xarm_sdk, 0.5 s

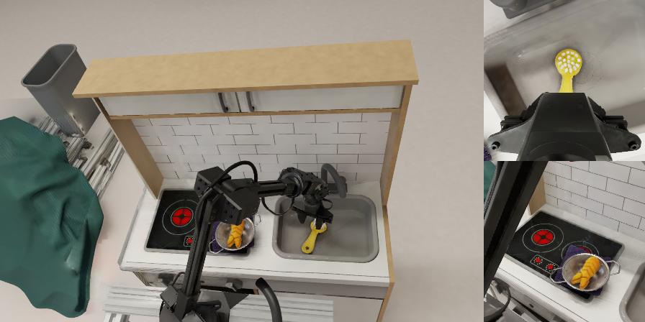R 278 -211 86, 3 3 -100, -32 -95 -3, 33. Camera -196 -255 915, 60 22 -77, 15 -97 -17
arm.set_servo_cartesian([278.1, -210.8, 85.7, -178.2, -0.9, -18.7])
arm.set_gripper_position(495)

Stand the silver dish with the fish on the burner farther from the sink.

arm.set_servo_cartesian([253.2, -159.5, 137.6, -167.9, -0.8, -14.2])
arm.set_gripper_position(428)
